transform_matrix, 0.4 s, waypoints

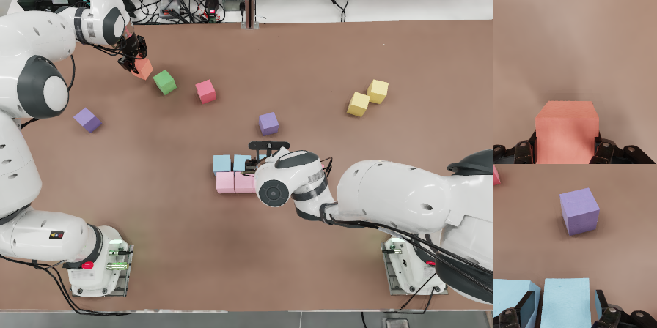R 281 -41 85, 56 1 -83, 0 -100 -1, 68. L 693 449 89, -1 0 -100, 90 -44 -1, 54. Camera -93 18 1039, 35 1 -94, -1 -100 -1
right matrix: 0.827 -0.005 0.563 0.281 -0.009 -1.000 0.006 -0.041 0.563 -0.010 -0.827 0.085; gripper: 0.068
left matrix: 0.436 0.900 -0.006 0.693 0.900 -0.436 0.003 0.449 0.000 -0.007 -1.000 0.089; gripper: 0.054

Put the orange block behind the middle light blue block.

right matrix: 0.937 -0.063 0.343 0.269 -0.058 -0.998 -0.025 -0.114 0.344 0.004 -0.939 0.111; gripper: 0.086
left matrix: 0.570 0.821 0.002 0.643 0.821 -0.570 0.003 0.391 0.004 0.000 -1.000 0.154; gripper: 0.013
